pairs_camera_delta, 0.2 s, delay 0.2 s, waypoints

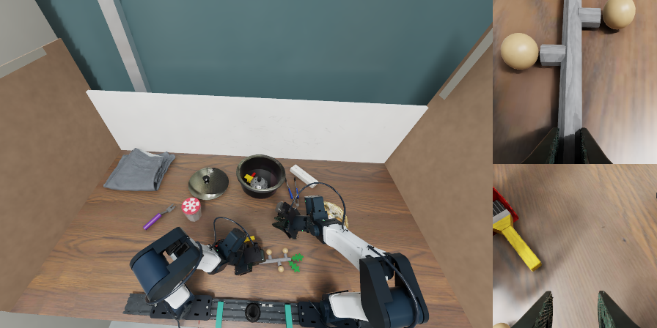R 121 237 815, -75 14 65, 41 -67 62, 28. L 38 397 811, 69 43 58, 10 74 -66, 14. Camera 882, 2 -67 -74

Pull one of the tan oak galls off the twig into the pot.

R: position x=-1 y=+0 z=+0 rotation rx=-0.6 ry=+0.2 rz=+0.6 grip=+1 | L: position x=+4 y=-18 z=-13 rotation rx=+0.1 ry=+0.3 rz=+0.0 grip=-14
